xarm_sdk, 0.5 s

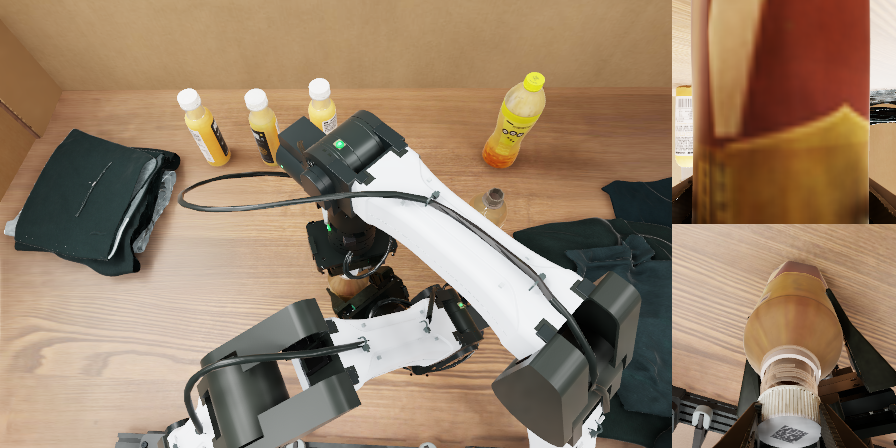R 259 29 195, -8 5 -100, 31 -95 -7, 28. L 268 34 98, 67 58 -46, -65 76 2, 63. Camera 49 8 752, 44 7 -89, 4 -100 -6
right.set_servo_cartesian([258.6, 28.8, 194.5, -175.7, 3.5, 18.4])
right.set_gripper_position(258)
left.set_servo_cartesian([267.9, 34.5, 98.1, 177.4, 62.7, -142.1])
left.set_gripper_position(587)

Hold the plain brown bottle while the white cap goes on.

right.set_servo_cartesian([264.0, 32.2, 181.8, -171.3, 11.7, -26.2])
right.set_gripper_position(196)
left.set_servo_cartesian([268.0, 34.6, 98.1, 177.7, 62.7, -141.7])
left.set_gripper_position(417)
